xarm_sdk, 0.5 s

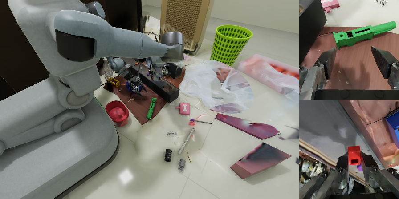R 533 71 121, 19 43 -88, -88 48 4, 20. L 369 -15 105, 24 -76 -60, -95 -31 0, 59. Camera -97 -660 893, 43 53 -74, 77 -63 0
right.set_servo_cartesian([533.2, 70.6, 120.6, 177.3, 28.0, -119.8])
right.set_gripper_position(164)
left.set_servo_cartesian([368.7, -15.3, 104.9, 179.9, -53.2, -72.0])
left.set_gripper_position(496)

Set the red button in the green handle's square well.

right.set_servo_cartesian([524.7, 54.0, 141.8, 158.4, 30.5, -137.6])
right.set_gripper_position(0)
left.set_servo_cartesian([368.7, -15.5, 105.0, 179.9, -53.1, -72.0])
left.set_gripper_position(500)
